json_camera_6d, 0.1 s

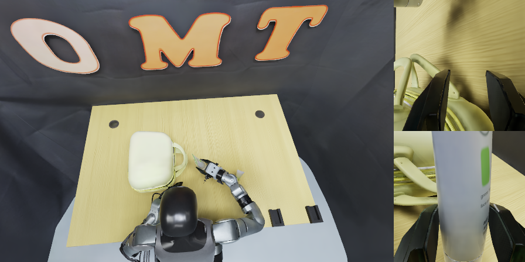R 16 162 1086, -82 -37 44, 49 -85 20, 37. L -75 271 1086, 51 -28 81, -1 94 33, 29. Camera 1156, 1 -51 -86
{"right": {"position": [0.016, 0.162, 1.086], "rotation": [-0.301, -0.382, -0.874, 0.492, -0.847, 0.201], "gripper": 0.037}, "left": {"position": [-0.075, 0.271, 1.086], "rotation": [0.859, 0.176, -0.480, -0.006, 0.943, 0.333], "gripper": 0.029}}

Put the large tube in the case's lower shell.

{"right": {"position": [0.013, 0.144, 1.080], "rotation": [-0.328, -0.354, -0.876, 0.455, -0.872, 0.182], "gripper": 0.024}, "left": {"position": [-0.069, 0.259, 1.089], "rotation": [0.888, 0.257, -0.380, -0.093, 0.912, 0.399], "gripper": 0.030}}
